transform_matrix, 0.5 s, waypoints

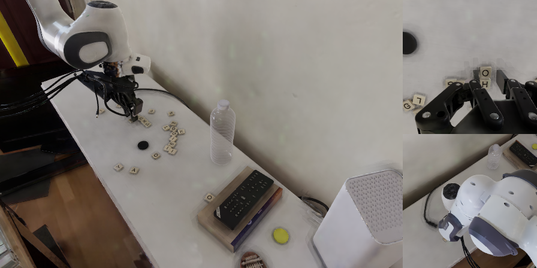R 484 37 22, -1 0 -100, -1 100 0, 33. Camera 177 -588 575, 51 50 -70, 69 -73 -3
matrix: -1.000 -0.014 -0.009 0.484 -0.014 1.000 0.004 0.037 0.009 0.004 -1.000 0.022; gripper: 0.033

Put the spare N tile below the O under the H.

matrix: -0.981 0.193 -0.003 0.531 0.193 0.981 0.002 0.003 0.003 0.001 -1.000 0.054
